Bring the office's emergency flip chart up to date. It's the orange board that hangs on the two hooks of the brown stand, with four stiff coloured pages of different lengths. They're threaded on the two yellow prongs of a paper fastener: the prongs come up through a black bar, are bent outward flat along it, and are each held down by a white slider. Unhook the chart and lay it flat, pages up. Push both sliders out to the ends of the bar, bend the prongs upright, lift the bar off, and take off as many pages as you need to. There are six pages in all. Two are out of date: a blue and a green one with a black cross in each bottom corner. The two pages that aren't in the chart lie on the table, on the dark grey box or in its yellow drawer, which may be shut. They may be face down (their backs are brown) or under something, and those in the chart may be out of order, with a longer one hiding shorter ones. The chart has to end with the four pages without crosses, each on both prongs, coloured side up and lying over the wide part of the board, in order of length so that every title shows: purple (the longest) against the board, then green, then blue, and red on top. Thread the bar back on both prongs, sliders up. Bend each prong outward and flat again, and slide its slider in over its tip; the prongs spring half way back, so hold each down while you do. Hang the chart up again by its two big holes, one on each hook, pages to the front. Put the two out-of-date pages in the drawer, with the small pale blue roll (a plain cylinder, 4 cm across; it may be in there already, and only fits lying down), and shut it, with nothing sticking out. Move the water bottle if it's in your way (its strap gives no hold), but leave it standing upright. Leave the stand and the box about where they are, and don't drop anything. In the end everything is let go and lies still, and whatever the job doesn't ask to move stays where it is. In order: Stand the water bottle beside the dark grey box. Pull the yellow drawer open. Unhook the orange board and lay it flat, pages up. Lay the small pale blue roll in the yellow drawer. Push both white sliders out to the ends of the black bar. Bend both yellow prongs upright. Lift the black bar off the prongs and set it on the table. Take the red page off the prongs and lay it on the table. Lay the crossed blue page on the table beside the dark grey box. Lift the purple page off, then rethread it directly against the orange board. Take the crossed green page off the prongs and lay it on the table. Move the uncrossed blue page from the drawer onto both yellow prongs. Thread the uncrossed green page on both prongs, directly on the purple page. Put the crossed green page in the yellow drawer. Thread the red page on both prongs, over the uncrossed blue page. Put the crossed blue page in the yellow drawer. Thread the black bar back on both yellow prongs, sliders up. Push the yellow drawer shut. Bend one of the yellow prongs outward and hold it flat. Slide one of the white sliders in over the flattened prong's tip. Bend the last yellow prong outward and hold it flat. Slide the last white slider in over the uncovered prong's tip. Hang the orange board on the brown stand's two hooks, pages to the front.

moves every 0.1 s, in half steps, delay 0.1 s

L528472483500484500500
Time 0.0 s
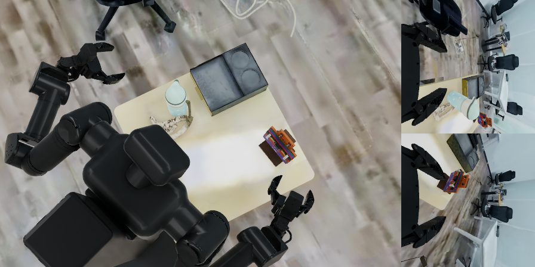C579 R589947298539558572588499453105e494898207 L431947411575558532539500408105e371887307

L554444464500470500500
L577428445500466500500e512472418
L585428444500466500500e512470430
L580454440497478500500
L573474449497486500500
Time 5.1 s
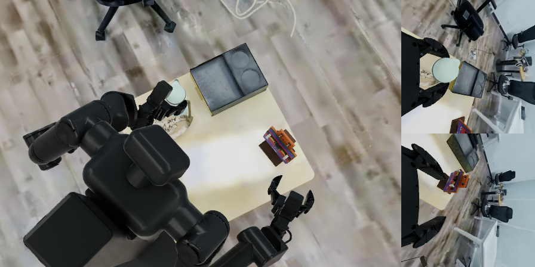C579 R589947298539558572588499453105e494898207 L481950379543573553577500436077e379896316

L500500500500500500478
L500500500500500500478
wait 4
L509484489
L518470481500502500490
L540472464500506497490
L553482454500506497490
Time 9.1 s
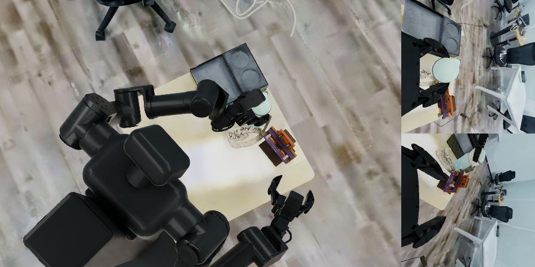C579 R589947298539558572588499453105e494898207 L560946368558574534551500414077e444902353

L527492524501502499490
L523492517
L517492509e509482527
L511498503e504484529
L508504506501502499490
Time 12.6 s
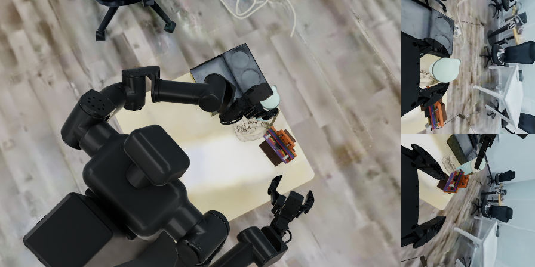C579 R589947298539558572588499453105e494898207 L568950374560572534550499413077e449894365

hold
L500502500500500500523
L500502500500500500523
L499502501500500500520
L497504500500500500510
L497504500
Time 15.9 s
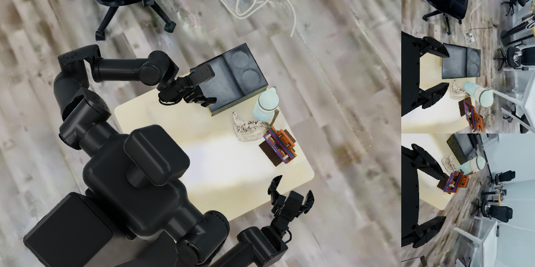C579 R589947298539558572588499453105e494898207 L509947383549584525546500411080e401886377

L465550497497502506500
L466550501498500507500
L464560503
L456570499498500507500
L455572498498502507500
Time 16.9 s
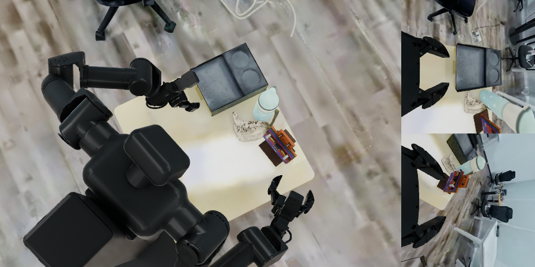C579 R589947298539558572588499453105e494898207 L496971385545586523545500411080e391885372

L475536496497498506500
L480530499
L483526496
L485522498
L485518495
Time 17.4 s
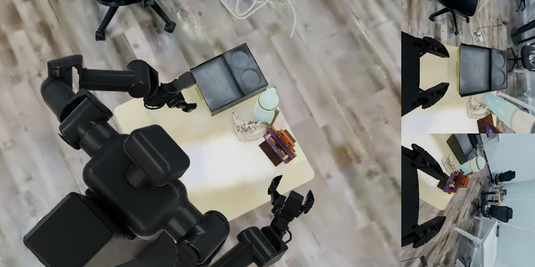C579 R589947298539558572588499453105e494898207 L492977385544587522546500411080e390886371

L486516497
L486518497
L485518498
L486516497
L487512498
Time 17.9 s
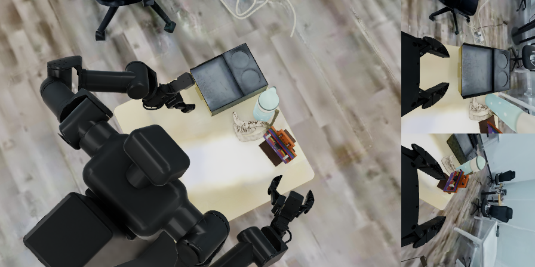C579 R589947298539558572588499453105e494898207 L491980385544587522546500411080e390887370

L489510497
L490508498
L492508497
L492506497
L492506497
L492506497
L492506497
L492506497
L494504497
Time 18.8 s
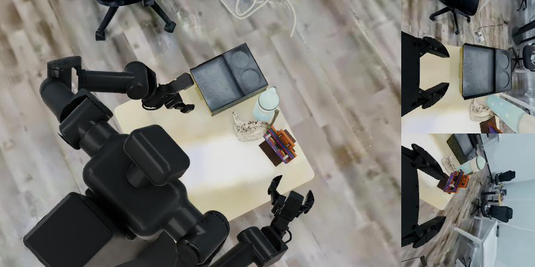C579 R589947298539558572588499453105e494898207 L490981385544587522546500411080e390887370

L496504498
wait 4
L515510508499502501500
L531518513
L536516516
L528514513500502500500
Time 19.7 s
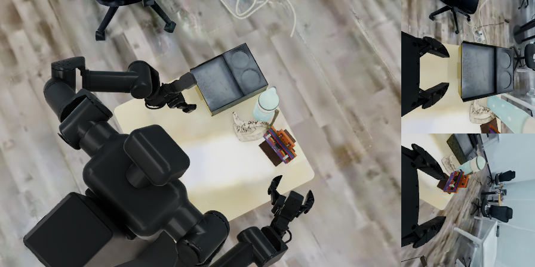C579 R589947298539558572588499453105e494898207 L493984387543588521545500411080e393889370

L518510508
L515506508
L515506505
L515504505
L513502505
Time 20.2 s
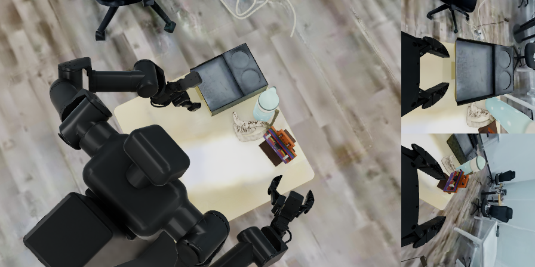C579 R589947298539558572588499453105e494898207 L497986389543588521544500410080e398891370

L510502505
L513502505
L511504503
L511502503
L507500502500500500493
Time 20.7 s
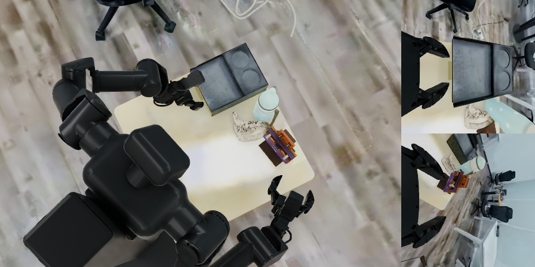C579 R589947298539558572588499453105e494898207 L500987390543588521544500410080e400892370

L506498500500500500493
L503500500500500500494
hold
hold
hold
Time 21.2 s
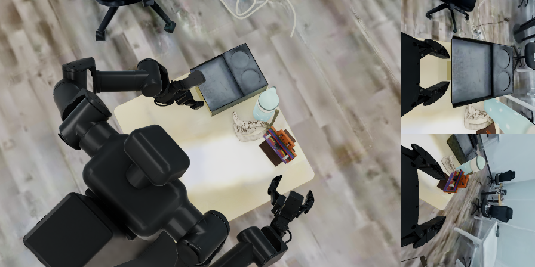C579 R589947298539558572588499453105e494898207 L500987390543588521544500410073e401892370

hold
L501498499500502500471
L500498500500502500471
L500500500500500500478
L499500501501500501486
L499500501501500501486
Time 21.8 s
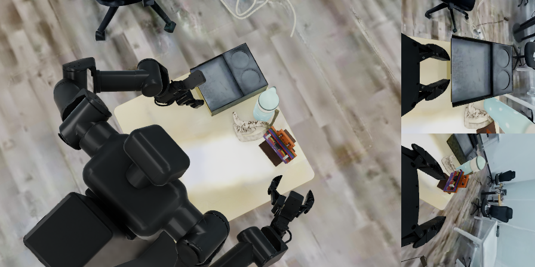C579 R589947298539558572588499453105e494898207 L500987390543588520544500410060e401892370

L499500501500500500486
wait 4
L486498494
L472498487
L453500478
L440500470
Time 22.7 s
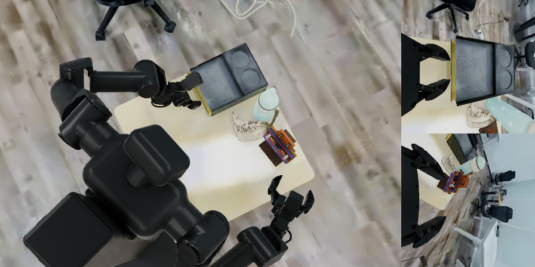C579 R589947298539558572588499453105e494898207 L496987388543588520543500410060e397891370

L454500477
L454498477
L442498472
L454500477
L453500475e462484486
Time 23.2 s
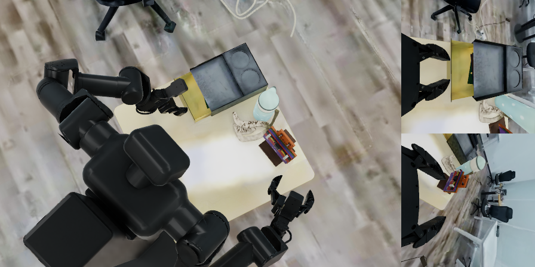C579 R589947298539558572588499453105e494898207 L482987381543588520543500410060e385885368

L443498471e455476484
L453500475
L456500478
L453498475
L454498477
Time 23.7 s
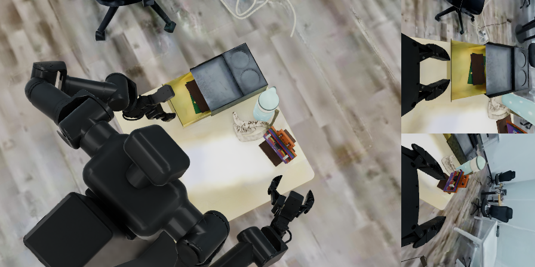C579 R589947298539558572588499453105e494898207 L471987376543588521544500410060e377880366

L474500486
L479500489
L478498488
L478498488
L482500489
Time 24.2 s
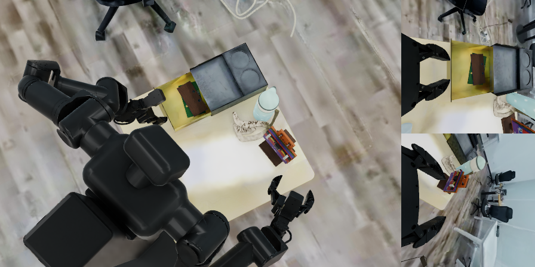C579 R589947298539558572588499453105e494898207 L463987372543588520544500410060e373875366

L486500491
L489498494
L489498494
L492500494
L492500494
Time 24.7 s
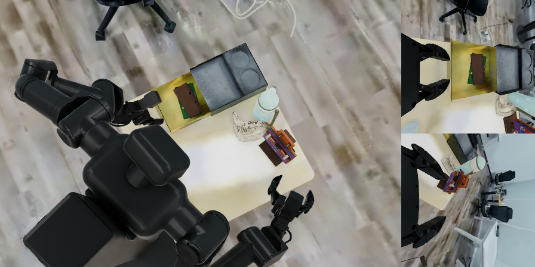C579 R589947298539558572588499453105e494898207 L460987370543588520544500410060e371873366

L490498495
L493498495
hold
hold
hold
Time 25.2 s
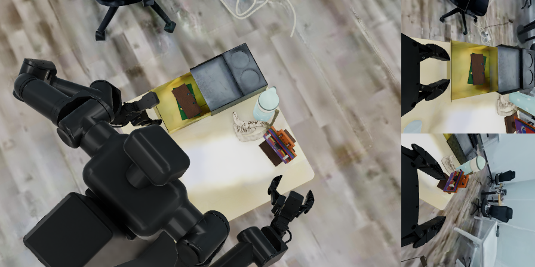C579 R589947298539558572588499453105e494898207 L459987369543588520544500410060e370872366

hold
L499500499
L494500497
L493500495
L493498495
L492498497
L492500497
L496500498
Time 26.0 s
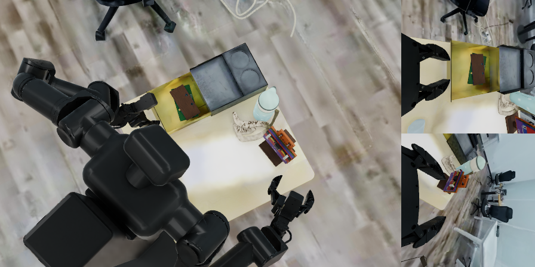C579 R589947298539558572588499453105e494897207 L457987368543588520544500410060e370871366

hold
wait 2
Re515488478
Re534474458
R497504497e543468450
R497506497e543464452
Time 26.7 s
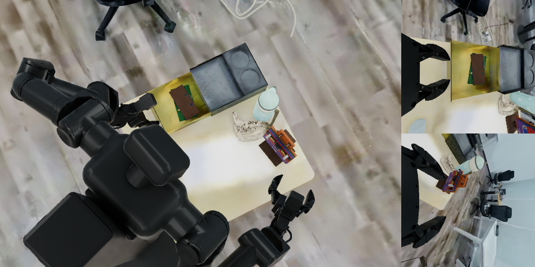C579 R590946299540557572588500452105e498894202 L456987368543588521544500410060e370871366

R497506497e546464455
R497504497e547460460
R494506497e548460461
R494506497e550458465
R496506496e551456470
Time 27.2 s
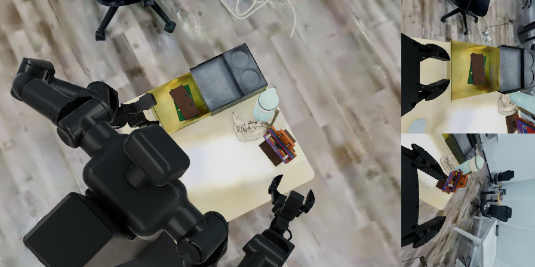C579 R590946299540557572588500452105e510885191 L456987368543588521544500410060e370871366

R497506497e552456474
R497506497e553456478
R496506498e555454483
R494506497e556454487
R494506497e557452491
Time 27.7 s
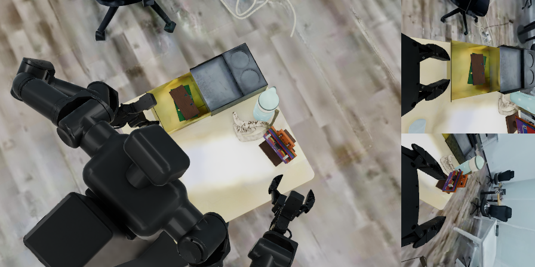C579 R590946299540557572588500452105e525872186 L456987368543588521544500410060e370871366

R496508496e557452497
R496508496e557454500
R496508496e547462503
R494506497
R497506497
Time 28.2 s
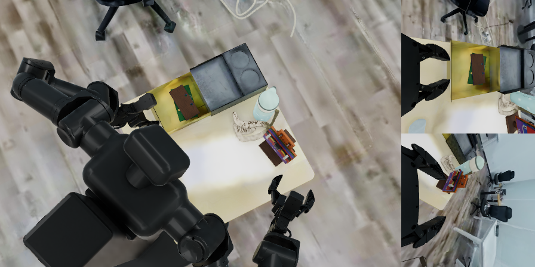C579 R589946298539557572588499453105e536863185 L456987368543588521544500410060e370871366

hold
hold
hold
hold
R483506523506510497500 L500500500500500500520
R467514547510518493500 L500500500500500500521
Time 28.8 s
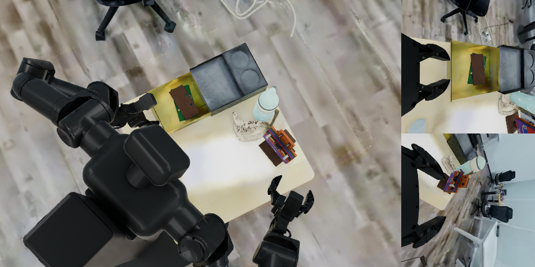C579 R590947299543556571586498450105e535866186 L456987368543588521544500410061e369870367

R454518556513518496500 L499500499500500500517
R459514553511516498500 L493472493499500501508
R462512551510518496500 L488444490
R465514548510518496500 L488434490
R462518551512518495500 L493460460497502508500
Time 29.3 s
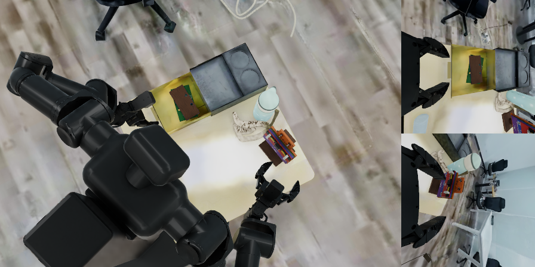C579 R581951310555548568578498437105e526881192 L455979368543588521544500410079e369865369

R462518554512520492500 L497484432494504514500
R463518545509516498500 L506492435493504510500
R465516545509516498500 L506498438493504510500
R468514548509518492500 L506504429492504512500
R457520553510518493500 L508506420491504514500
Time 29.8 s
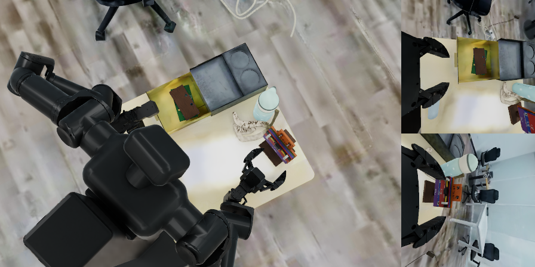C579 R573954322569538561567499425105e513896204 L455976355534593517542501409079e369867368

R472514534506512497500 L506502451494502508500
R488506514 L508502452495502507500e507540469
L504506436495504513500e513554458
L506506424491504514500
L507504428492504512500
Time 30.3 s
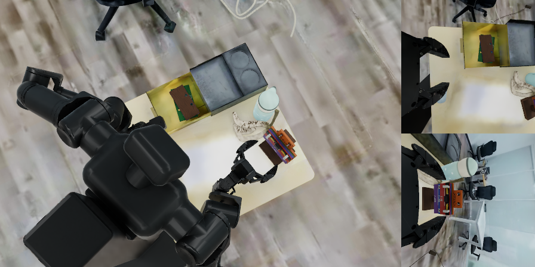C579 R568957327574535558561500421105e506901212 L456977339525596511539501408079e372879360

L507506428494504514500
L505506428491504514500
L503504459495502507500
L503504468497502506500
L500504462497504508500
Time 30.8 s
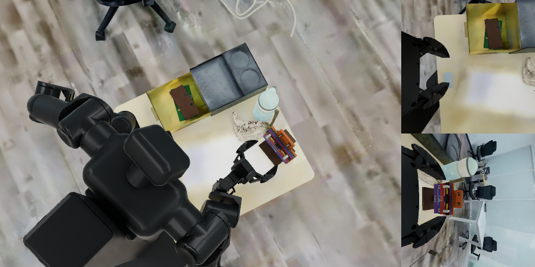C579 R568957327574535557561500421105e506901212 L457978325515599507537501407079e378890352

L503504459495504507500
L501504469497502506500
L500504473497502506500
L500502476496502504500e507514475
L499502482e505512476
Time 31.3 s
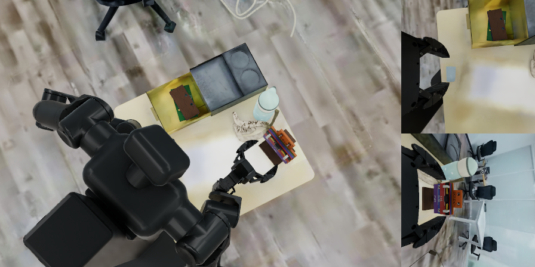C579 R569956327574535557561500421105e506901212 L458978318510599505536500407079e382895347

L496502484498502504500
L498502486
L501502483
L499502484497502503500
L498502489
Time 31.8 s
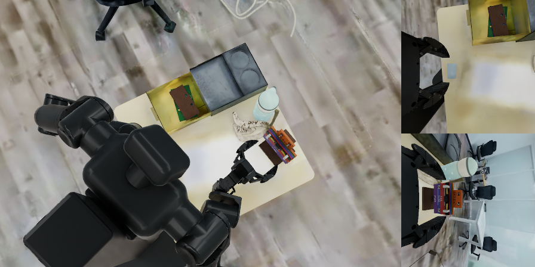C579 R569956327574535557561500421105e506901212 L458978315509600504535500406079e383897344

L499502493
L497502494
L497500494
L499500496
L499500496
L499500496
L499500496
L499500496
L499500496
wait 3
R525502518506500492500
R547502536512500484500
R544506533511500485500
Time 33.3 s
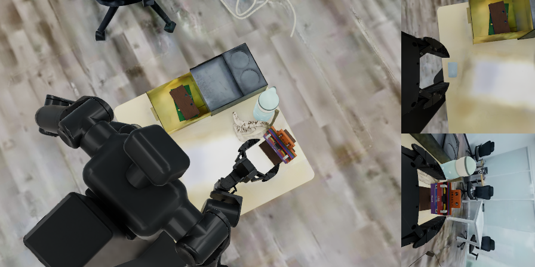C579 R572956329575530558561500421105e506903215 L458978314508600503534500406079e383897343

R537510529506500492500
R531510525504500496500
R530504524504500496500
R522504515503500494500e527504521
R518504514e529502517
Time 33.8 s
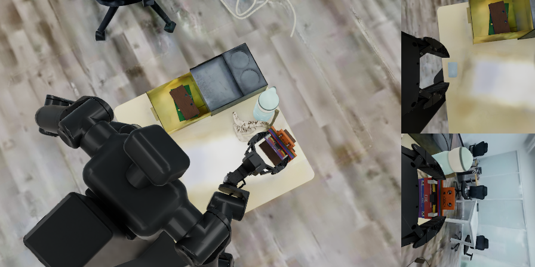C579 R581957336578521559561501420105e509906224 L458978314508600503534500406079e383897343

R512506513
R512504510
R511504509
R509504510
R511504512
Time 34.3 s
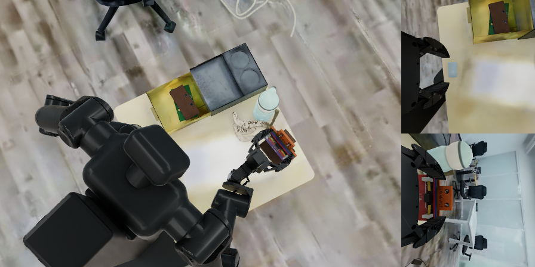C579 R584958339578520560561500421105e513907228 L458978314508600503534500406079e383897343

R510504507e521498508
R506502503501500501486e518498502
R501500501500498500486
R499502501499500501489
R500502500499500501495
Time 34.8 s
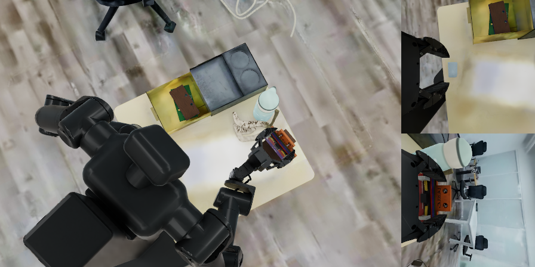C579 R586959340578520559561501420095e516907229 L458978314508600503534500406079e383897343

hold
hold
hold
R499502499499498499494
R499502499499498499494
R499502501500500500495
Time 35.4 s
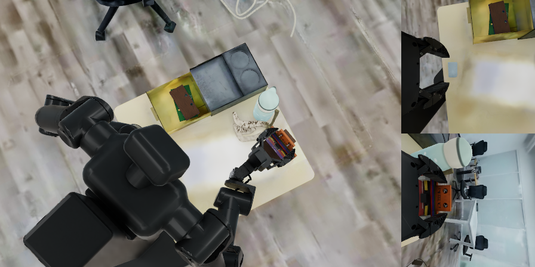C579 R586959340578521559561500420090e516907229 L458978314508600503534500406079e383897343

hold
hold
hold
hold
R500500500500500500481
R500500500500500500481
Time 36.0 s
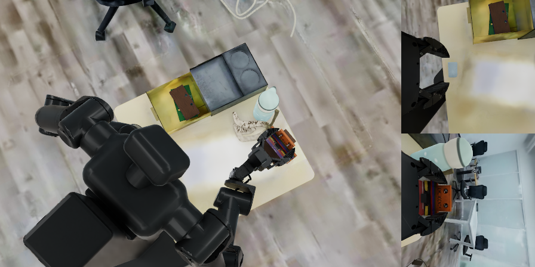C579 R586959340578521559561500420084e516907229 L458978314508600503534500406079e383897343

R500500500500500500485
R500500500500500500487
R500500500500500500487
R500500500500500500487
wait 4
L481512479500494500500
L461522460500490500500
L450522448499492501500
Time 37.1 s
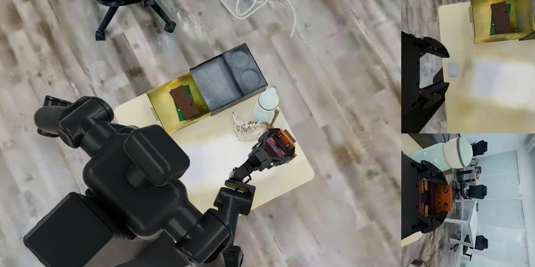C579 R586959340578521559561500420080e516907229 L456980312508600504537500407079e382896342

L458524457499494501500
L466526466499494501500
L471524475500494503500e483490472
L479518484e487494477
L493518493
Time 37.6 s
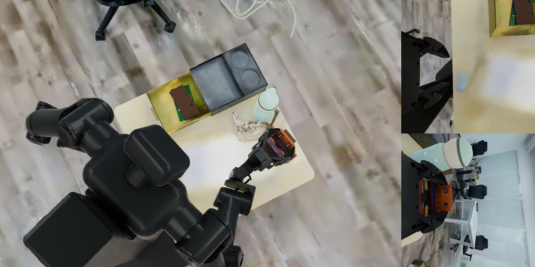C579 R586959340578521559561500420080e516907229 L447986303507600503542500409079e376893336

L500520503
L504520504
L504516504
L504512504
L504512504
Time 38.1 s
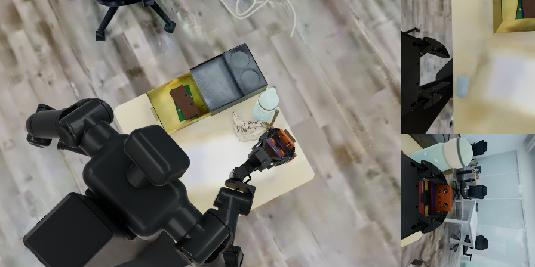C579 R586959340578521559561500420080e516907229 L446990302506600503542500409079e376894334

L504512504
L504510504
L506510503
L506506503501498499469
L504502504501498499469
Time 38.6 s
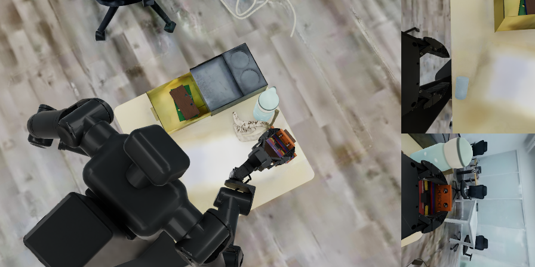C579 R586959340578521559561500420080e516907229 L447993302506600503543500410074e377895334

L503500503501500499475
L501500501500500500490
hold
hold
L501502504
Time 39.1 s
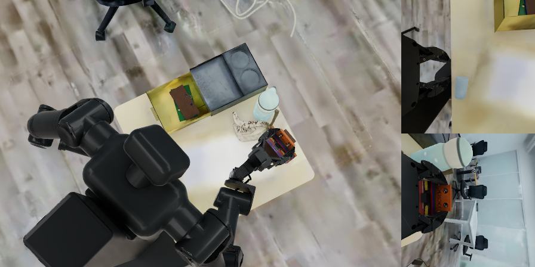C579 R586959340578521559561500420080e516907229 L447993302506600503543500410049e377895334

L501502504
hold
L503500503
L503500503
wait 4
L513472485500500497519
L525446471500500497519
L538450462497508497526
L541470471499512499517
